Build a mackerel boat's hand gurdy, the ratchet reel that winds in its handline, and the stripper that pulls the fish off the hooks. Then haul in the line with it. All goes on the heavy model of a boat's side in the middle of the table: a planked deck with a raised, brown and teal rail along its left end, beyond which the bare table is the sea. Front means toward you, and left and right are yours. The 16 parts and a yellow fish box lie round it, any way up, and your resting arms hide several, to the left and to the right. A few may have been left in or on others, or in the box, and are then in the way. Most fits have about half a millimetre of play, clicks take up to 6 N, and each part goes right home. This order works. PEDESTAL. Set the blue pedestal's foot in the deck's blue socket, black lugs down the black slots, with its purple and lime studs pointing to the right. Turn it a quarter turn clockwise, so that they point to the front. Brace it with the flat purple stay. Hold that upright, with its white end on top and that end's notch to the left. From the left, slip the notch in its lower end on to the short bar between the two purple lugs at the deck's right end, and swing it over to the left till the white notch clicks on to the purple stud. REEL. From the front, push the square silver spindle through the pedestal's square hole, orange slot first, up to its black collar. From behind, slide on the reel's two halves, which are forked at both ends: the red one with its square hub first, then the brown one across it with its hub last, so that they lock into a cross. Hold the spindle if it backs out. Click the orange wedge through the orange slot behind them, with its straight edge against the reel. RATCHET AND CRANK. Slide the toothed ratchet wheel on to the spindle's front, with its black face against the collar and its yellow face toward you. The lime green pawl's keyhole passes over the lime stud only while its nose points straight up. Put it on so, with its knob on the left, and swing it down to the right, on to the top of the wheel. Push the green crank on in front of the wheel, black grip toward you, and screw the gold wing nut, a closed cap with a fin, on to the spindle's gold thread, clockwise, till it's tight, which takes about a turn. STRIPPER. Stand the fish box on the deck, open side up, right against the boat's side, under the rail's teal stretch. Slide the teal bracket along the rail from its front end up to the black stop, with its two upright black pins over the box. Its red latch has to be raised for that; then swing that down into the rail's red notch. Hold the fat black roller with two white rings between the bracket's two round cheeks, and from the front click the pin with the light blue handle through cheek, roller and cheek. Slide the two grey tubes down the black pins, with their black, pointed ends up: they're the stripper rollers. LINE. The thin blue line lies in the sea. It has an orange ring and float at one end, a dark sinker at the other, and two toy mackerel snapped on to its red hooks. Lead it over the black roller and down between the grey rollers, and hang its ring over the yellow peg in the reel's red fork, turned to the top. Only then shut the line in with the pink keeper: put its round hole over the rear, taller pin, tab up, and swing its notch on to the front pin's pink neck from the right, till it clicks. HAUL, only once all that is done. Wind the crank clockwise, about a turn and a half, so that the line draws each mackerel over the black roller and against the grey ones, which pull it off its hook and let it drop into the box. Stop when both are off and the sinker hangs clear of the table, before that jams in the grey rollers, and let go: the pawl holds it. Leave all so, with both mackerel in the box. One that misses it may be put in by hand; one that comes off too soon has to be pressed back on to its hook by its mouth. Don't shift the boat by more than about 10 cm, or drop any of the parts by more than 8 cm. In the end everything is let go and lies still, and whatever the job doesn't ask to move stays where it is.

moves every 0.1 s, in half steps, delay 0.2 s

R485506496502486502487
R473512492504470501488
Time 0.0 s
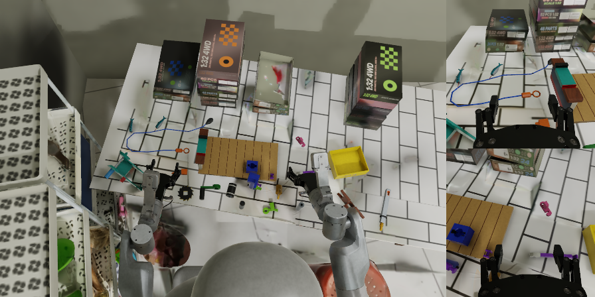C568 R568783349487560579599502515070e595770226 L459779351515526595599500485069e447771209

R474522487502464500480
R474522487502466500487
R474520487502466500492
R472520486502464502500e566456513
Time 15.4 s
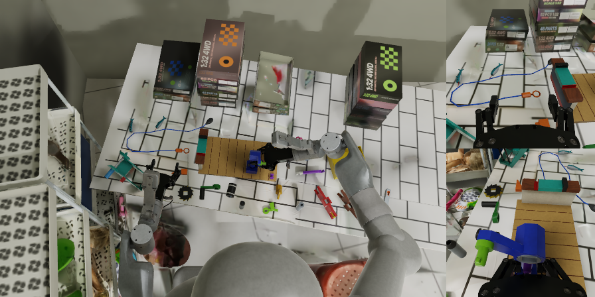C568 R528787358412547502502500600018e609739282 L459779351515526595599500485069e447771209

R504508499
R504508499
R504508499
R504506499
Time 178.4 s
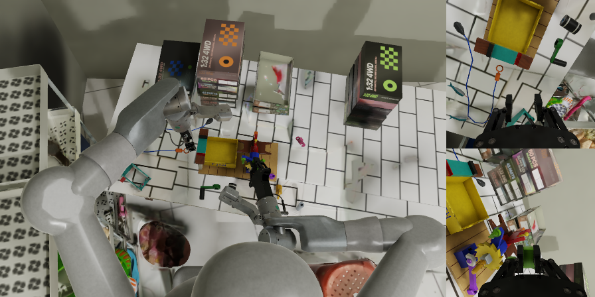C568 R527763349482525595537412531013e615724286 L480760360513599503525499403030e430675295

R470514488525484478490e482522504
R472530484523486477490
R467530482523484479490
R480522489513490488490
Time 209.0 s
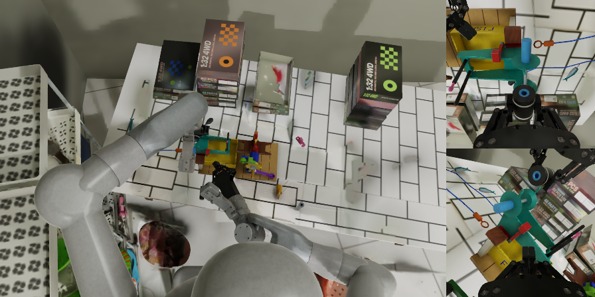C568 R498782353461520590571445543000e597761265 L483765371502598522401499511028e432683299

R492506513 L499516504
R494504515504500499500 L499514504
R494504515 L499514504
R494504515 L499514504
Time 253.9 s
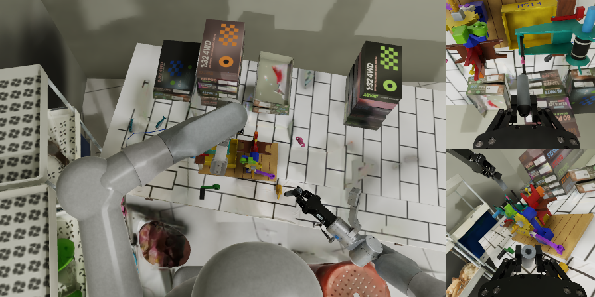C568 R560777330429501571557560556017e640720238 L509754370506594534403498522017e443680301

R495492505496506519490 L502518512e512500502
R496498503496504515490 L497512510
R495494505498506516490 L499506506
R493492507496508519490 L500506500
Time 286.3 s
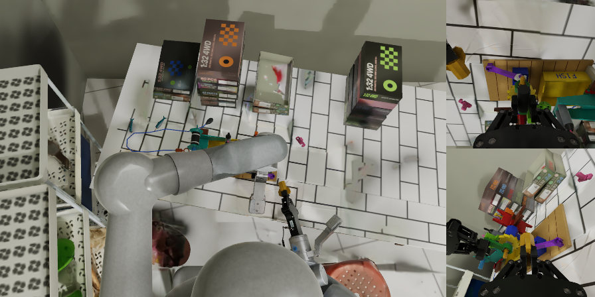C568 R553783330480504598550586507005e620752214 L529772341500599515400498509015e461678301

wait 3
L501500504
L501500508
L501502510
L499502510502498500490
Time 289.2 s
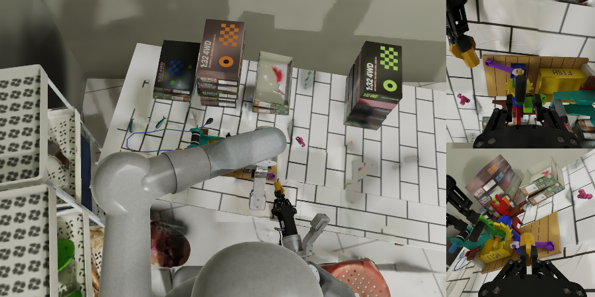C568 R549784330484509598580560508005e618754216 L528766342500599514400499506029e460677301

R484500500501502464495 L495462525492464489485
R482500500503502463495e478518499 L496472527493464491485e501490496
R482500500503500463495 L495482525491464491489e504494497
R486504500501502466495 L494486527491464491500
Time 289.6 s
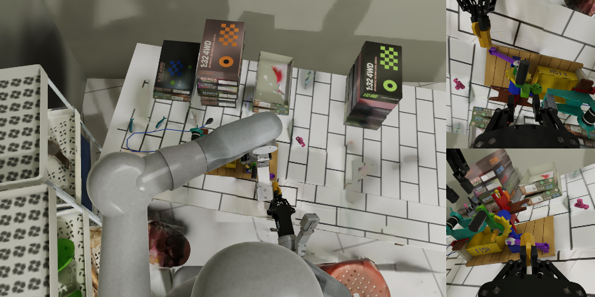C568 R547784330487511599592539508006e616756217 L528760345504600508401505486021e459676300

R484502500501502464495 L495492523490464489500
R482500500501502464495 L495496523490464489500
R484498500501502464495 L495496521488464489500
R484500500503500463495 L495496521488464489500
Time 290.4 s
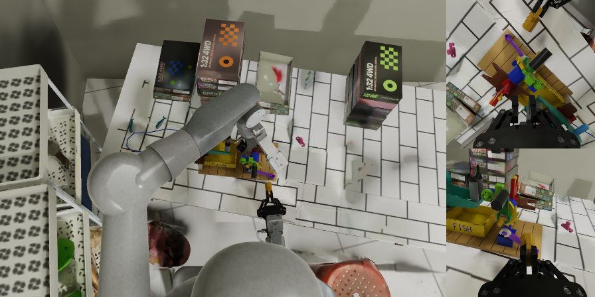C568 R541784329496512599599485506006e609762220 L527757353517599498423512437014e458679302

R484502500503500463495 L495502523488464489500
R484502500501500464495 L495504523488464489500
R484502502503502463495e477514509 L495506523488462489500
R482500502503502463495e473516510 L497508521490464489500
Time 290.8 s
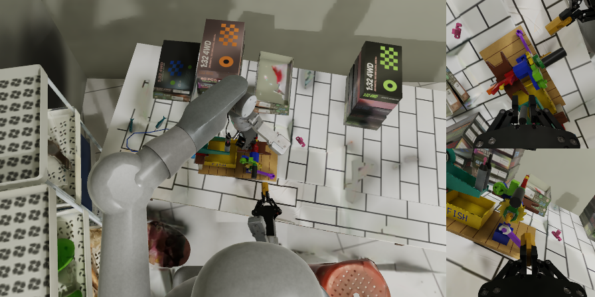C568 R538784329500511599591459505006e605765223 L526758358524597496442511419014e457681302

R484504500501502462495 L495514521490464489500
R484500500501502462495 L495518521488464489500
R484500500503500463495 L495532523488464489500
R482500500503500463495 L497544523488464487500
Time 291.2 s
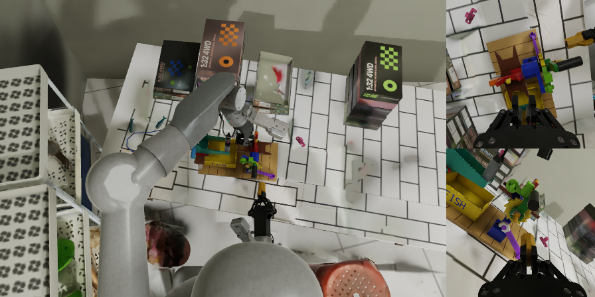C568 R535784329504509599576435503005e601767225 L525760362532595496466508406014e455685304

R486502500502502467495 L496558517490470489500
R488500502503500475495 L495560511493476493500
R492500501502500482495 L497552506493482495500
R494500501500500486495 L499540504493486495500
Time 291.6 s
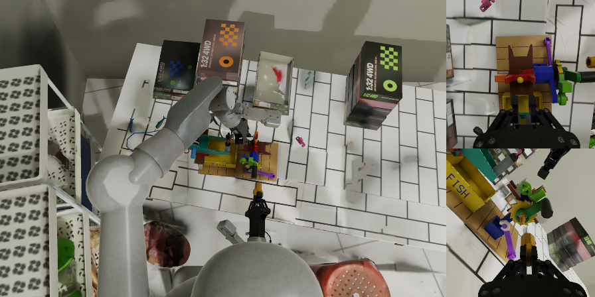C568 R532784329507506600559419501006e598769229 L524769367539592499489503401014e453692305

R494500501501500490495 L499526504496490497500
R492500501501500480495 L498512502
R488502500501502466495
R482500500503502461495e480508517
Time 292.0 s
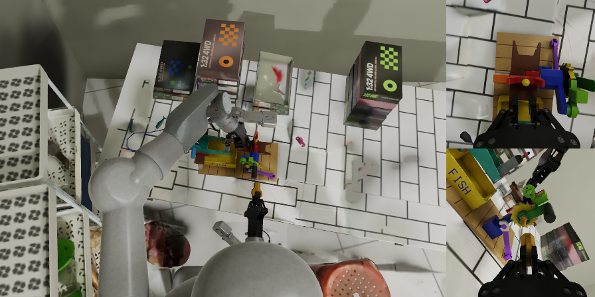C568 R531784329508505600549413500006e597770231 L524777367541591499497500400014e452697306

R482500500503500463495e480506519
R489502506501500476495
R494500513502500488495
R498498516503500492495
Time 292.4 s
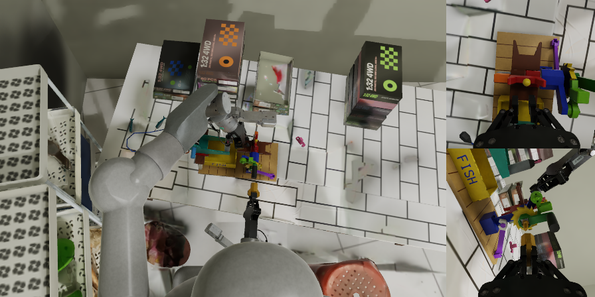C568 R528784329509502600527404499005e594771235 L524777367541591499498500400014e452697306

R500502516501500492495
R500500512
R499500506e495502495
Re495502491
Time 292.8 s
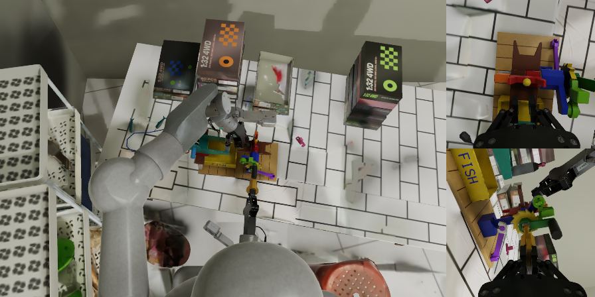C568 R527784332509500600521402498006e593771238 L524777368541591499498500400014e452697306

R502504500
hold
hold
hold
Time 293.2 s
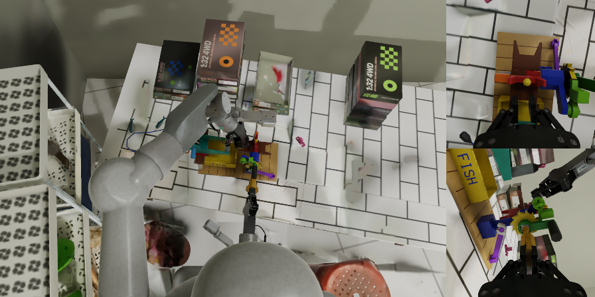C568 R527784332509500600521402498006e593771238 L524777368541591499498500400014e452697306

R499502508
R498502516498500500495
R498500514
R500498512
R502500514
R502500516e495502491
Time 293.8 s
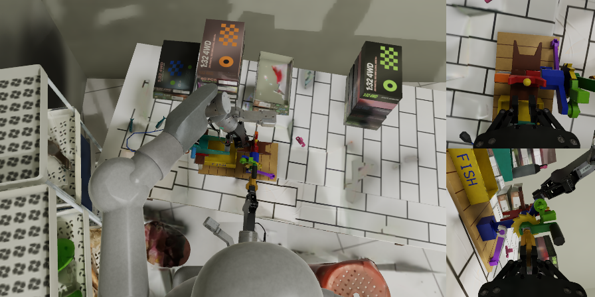C568 R527784334509501600521402499006e592771239 L524777368541591499498500400014e452697306

R502498512e492504485
R503504506
R501504506
R501502506
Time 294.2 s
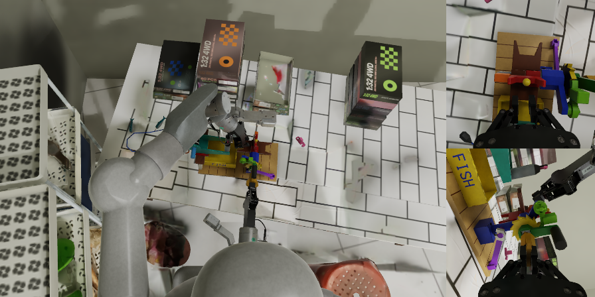C568 R527784337509500600521402499006e591771238 L524777368541591499498500400014e452697306

R499500508
R501500506e494502487
Re494502485
hold
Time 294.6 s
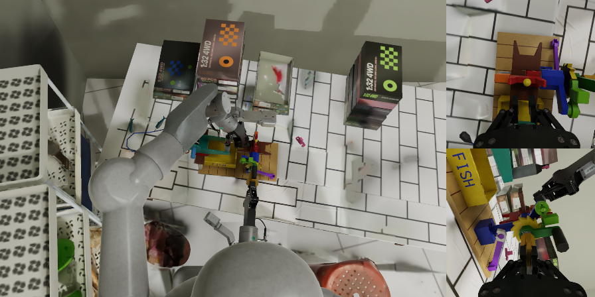C568 R527784338509501600520402499006e591772238 L524777368541591499498500400014e452697306

hold
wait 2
L500508500
R500500502 L500516500
R501500504500500502495 L500518498
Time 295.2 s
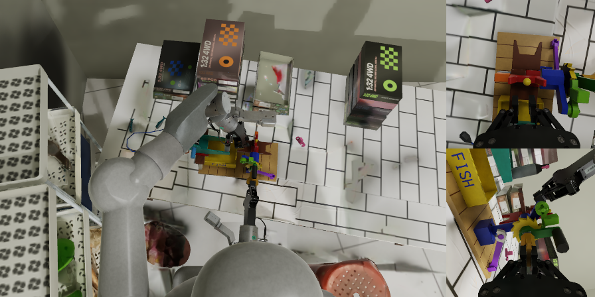C568 R528784338509501600521402499006e590772237 L524777368541591499498500400014e452697306

Re491504481 L500512498
Re489504477 L500512498
R504500501 L500516500
R504500501 L500518500500500498500
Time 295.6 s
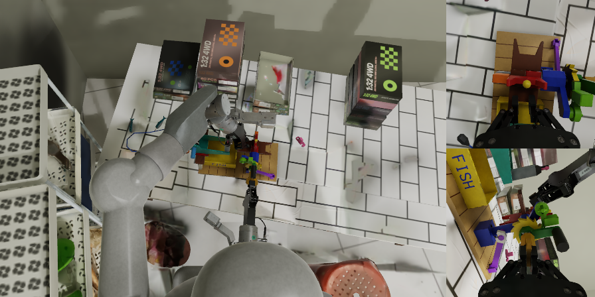C568 R527784338509501600521402499006e590772235 L524779367542591499498500400014e452699306

L500516498
Re492502485 L500510498
Re492502485
hold
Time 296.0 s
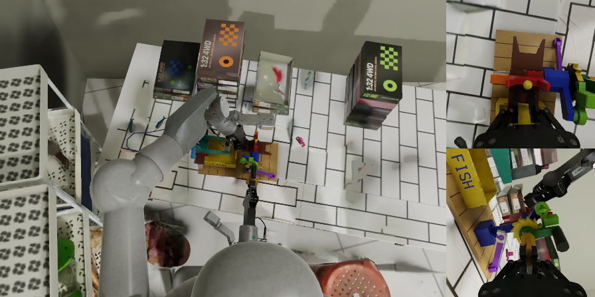C568 R527784338509501600521402499006e589772234 L524782367542591499498500400014e452700306

hold
hold
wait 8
R502500502503502538495
R502500502506502576495
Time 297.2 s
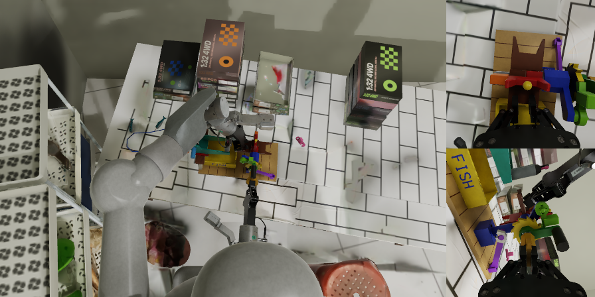C568 R527784338509501600522402499006e587773231 L524782367543590499498500400014e452700306

R504502501506502590495
R504502501506502590495
R504502501506502590495
R502504502506502590495
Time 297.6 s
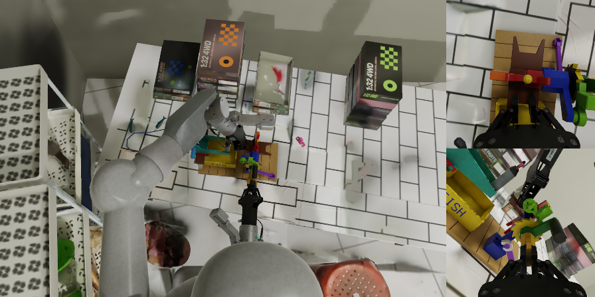C568 R527784338509501600567426495005e581773221 L524782367543590499498500400014e452700306

R502504502508502588495
R502504502508500588495e491498491
R502504502508500588495e497500496
R500502502507500584495
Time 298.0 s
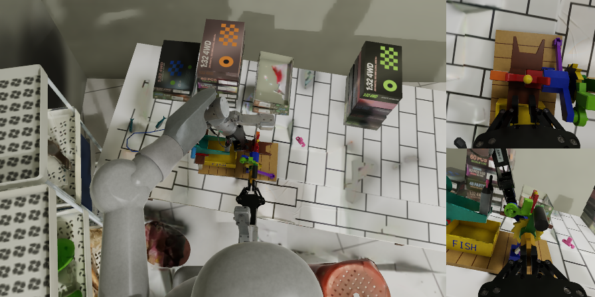C568 R527784339509501600598485491005e576772215 L524782367543590499498500400014e452700306

R500504502507500584495
R498504502507500586495
R498502502507500586495e505502509
R498502502507500586495e515504518
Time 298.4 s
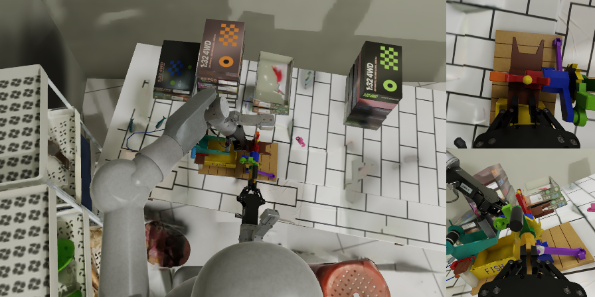C568 R528784339509501600587549492005e575772214 L524782367543590499498500400014e452700306

R498500502509500584495
R498500502509500584495
R498500502506500546495e512502515 Le500498500
R498500502506500548495
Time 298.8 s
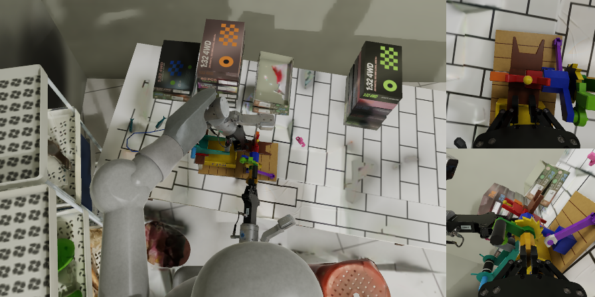C568 R528784339509502600538592495006e576773216 L524782367543590499498500400014e452700306

R498500500505498538495e509502509 Le500500500
R498500500502500514495e514502514 Le500500500
Re519502522 Le500498500
Re521502521 Le500500500
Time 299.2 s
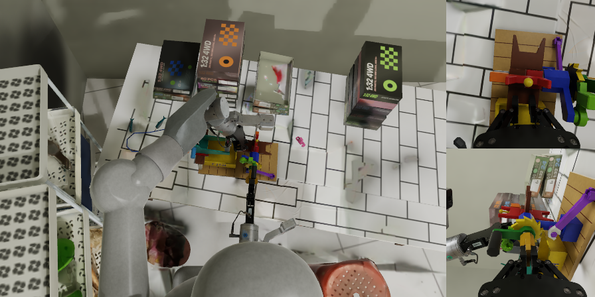C568 R528784339509501600510599498005e578773218 L524782367542591499498500400014e452700306

Re521500521 Le500500500
Re521500521 Le500500500
Re519500522 Le500500500
R498498502505498536495
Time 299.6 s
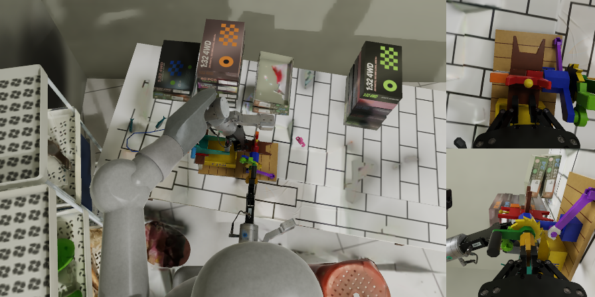C568 R528784339509501600510599498006e581773222 L524782367542591499498500400014e452700306

R498498502505498536495e492500489 Le500500500
R500498500502500514495e503500504 Le500500500
Re513500518 Le500500500
Re515500520 Le500500500
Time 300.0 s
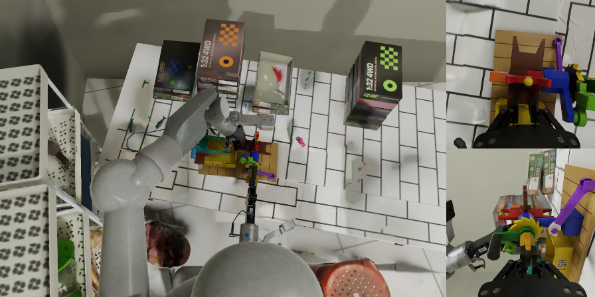C568 R528784339508501600494600500005e583773224 L524782367543590499498500400014e452700306

Re515500520 Le500500500
Re513498520 Le500500500
Re513498520 Le500500500
R498498500503500538495
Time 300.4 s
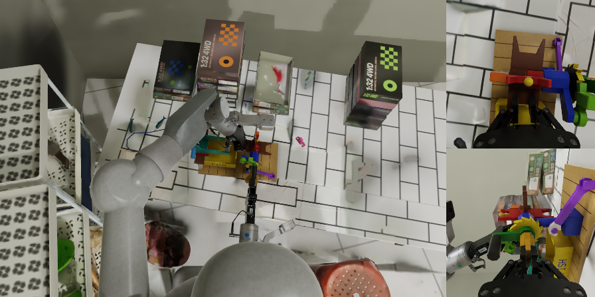C568 R528784339508501600494600499005e585773227 L524782367543590499498500400014e452700306

R498498500503500538495e475502465 Le500500500
R500498500500502516495e491500491 Le500500500
Re510500515 Le500500500
Re515498518 Le500500500
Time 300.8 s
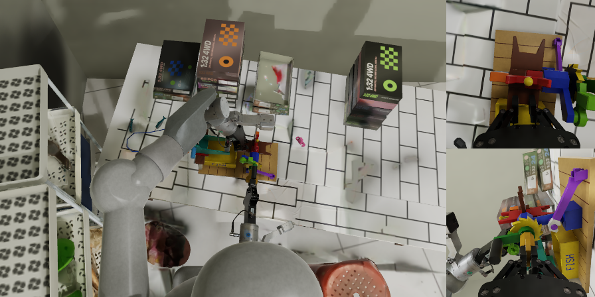C568 R528784340509501600478598501005e584773225 L524782367543590499498500400014e452700306

R500498500505500538495
R498498500505500538495
R500500500502500514495
hold
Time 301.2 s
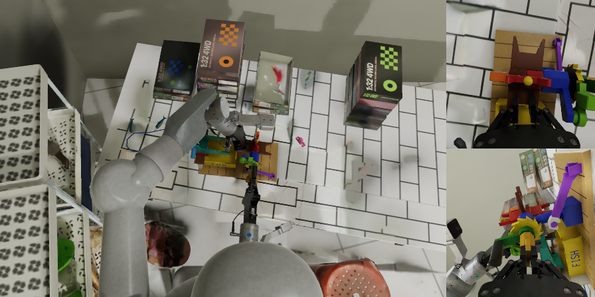C568 R528784340508501600465594502005e584773225 L524782367543590499498500400014e452700306

hold
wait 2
R500498500500500500540
R500498500500500500540
R502496500502502500534
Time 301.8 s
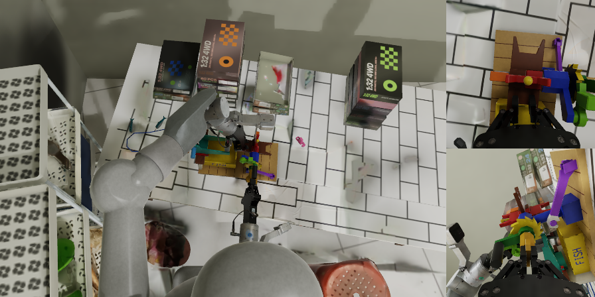C568 R528784340508501600462593502009e583773224 L524782367543590499498500400014e452700306

R502496498502502500514
hold
hold
hold
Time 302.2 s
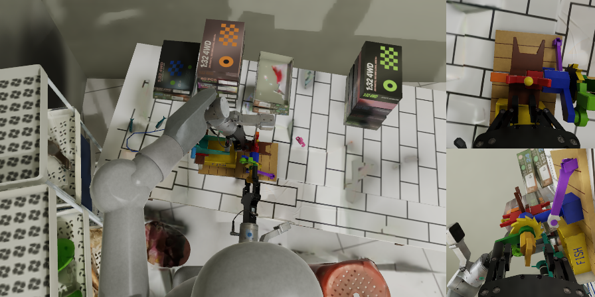C568 R528784340508501600462593502046e583773225 L524782367543590499498500400014e452700306

hold
R500500500496500454500
R500500500492498410500
R499494506494496396500e552490588
R499488508496496394500e516494530
R504502501490500378500
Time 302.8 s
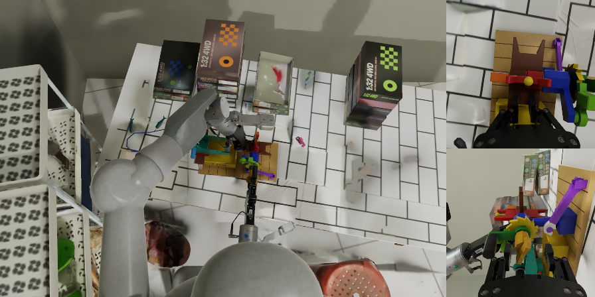C568 R528785339509502600500600498046e589772233 L524782367543590499498500400014e452700306

R512506498489504354500
R528502498490508332500e484506456
R544504496492516317500e486504457
R556502497495520309500e490504467
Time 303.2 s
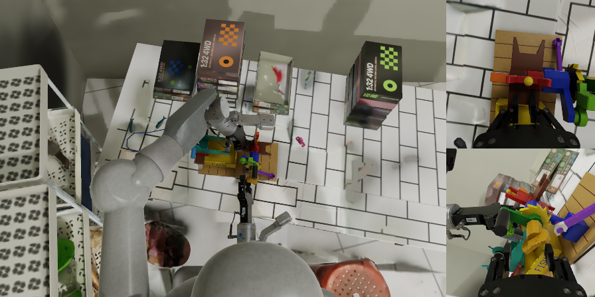C568 R522784340500502600545589499046e590772236 L524782367543590499498500400014e452700306

R560494496497520313500e495502480
R552486497499516329500
R534484499498510347500
R518484502495504359500e504498512
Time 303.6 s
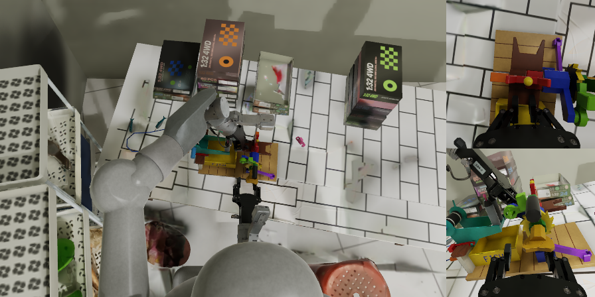C568 R525786340504504600599514495046e589772233 L524782367543590499498500400014e452700306

R508488501493500374500e502500512
R506498499489502384500
R500496500492500394500
R499492504498498440460
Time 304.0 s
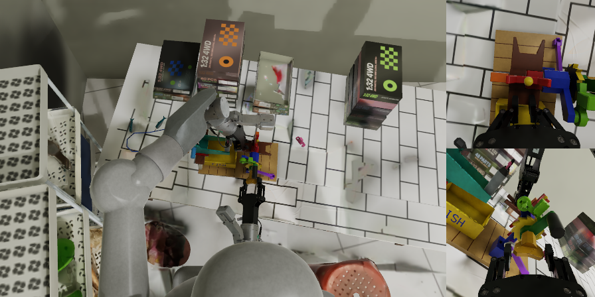C568 R528785339510502600568427495046e591772236 L524782367543590499498500400014e452700306

R499494504500498484460
R500498502500500498465
R500500500500500500485
R500500500500500500495
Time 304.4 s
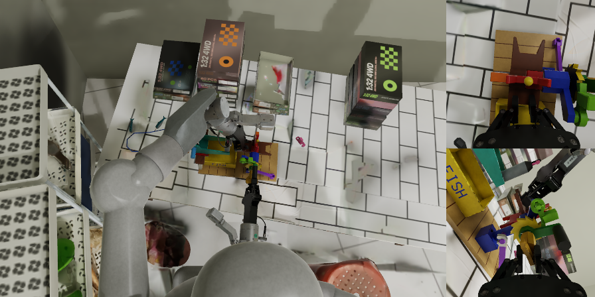C568 R528784340510501600537407497010e593771242 L524782367543590499498500400014e452700306

R500500500500500500495
R500500500500500500495
R500500500503500534495
R500500500507500568495
R500502500507502582495
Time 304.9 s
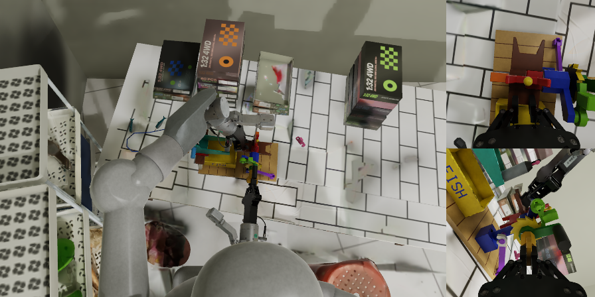C568 R528784340509501600542409497006e592771241 L524782367543590499498500400014e452700306

R500502500507502580495
R500500498507502580495e473508447
R500500498507500580495e473506449
R500502498507500582495
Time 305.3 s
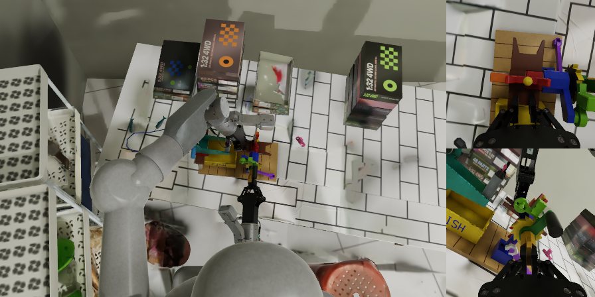C568 R528784340509501600584446493005e589772233 L524782367543590499498500400014e452700306

R500500500507502580495
R500500500507502580495
R500500500507500580495
R500500500506500578495
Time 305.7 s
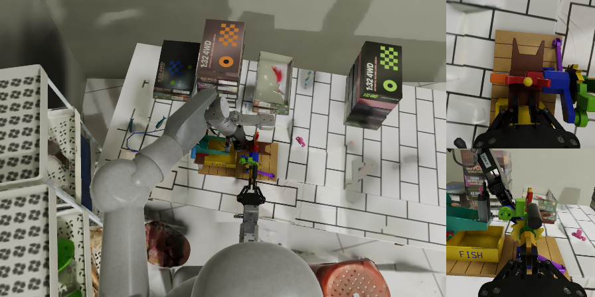C568 R528784340509501600600503491006e585773226 L524782367543590499498500400014e452700306

R500500500506502578495
R500500500507502580495e481500482
R500500500507502580495
R500498498504500544495
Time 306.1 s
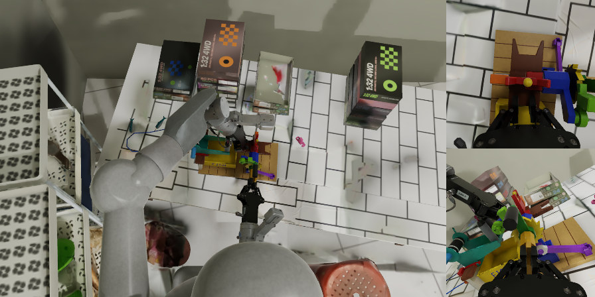C568 R528784340508501600581558492005e582773223 L524782367543590499498500400014e452700306

R500498498501500510495 L498506500
L496508501
L496508501
L496508499
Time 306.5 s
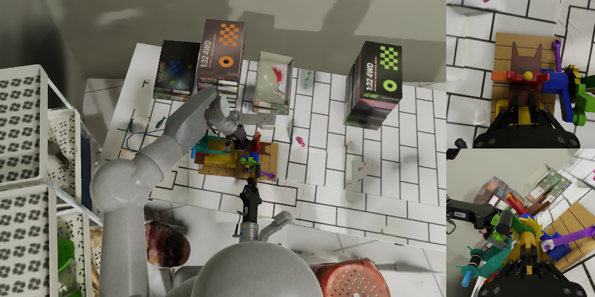C568 R528784340509501600563578493005e581773222 L525781367543590499498500400013e452700306

L496506499
L496506501
L496506501
L496506501
L496506501
L496506501
L496506501
L496506501
R500500500500500500519 L496506501
R500500500500500500519 L496506501
R500502500500500500515 L500504500
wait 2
